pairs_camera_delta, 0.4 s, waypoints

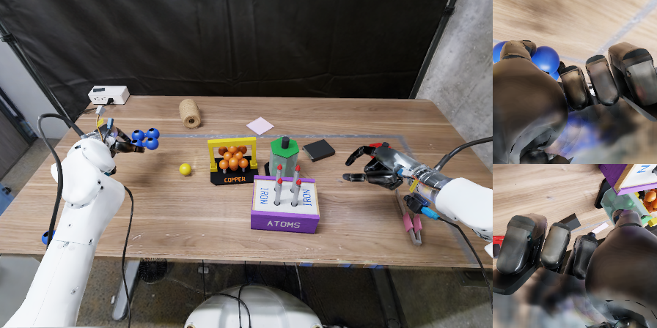R 261 17 662, -69 27 68, -41 63 -66, 37, tips -24 -137 242, -22 -186 242, -3 -138 146, 20 -138 142, 36 -148 131. L -322 -48 752, 31 29 91, -81 -41 41, 35, tips -31 145 230, -32 190 231, -6 148 137, 11 154 131, 27 162 117. Camera 631, -1 -68 -73

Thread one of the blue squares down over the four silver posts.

R: position x=+39 y=-24 z=+30 rotation rx=-3.5 ry=+6.7 rz=-4.8 grip=+3 thumb thumb_x=+0 thumb_y=+0 thumb_z=+0 index index_x=+0 index_y=+1 index_z=+0 middle middle_x=+0 middle_y=+0 middle_z=+0 | L: position x=+31 y=-1 z=-17 rotation rx=+0.3 ry=+5.9 rz=+6.8 grip=-13 thumb thumb_x=+0 thumb_y=-1 thumb_z=+0 index index_x=+0 index_y=+0 index_z=+0 middle middle_x=+0 middle_y=+0 middle_z=+0 ring ring_x=+0 ring_y=+0 ring_z=+0
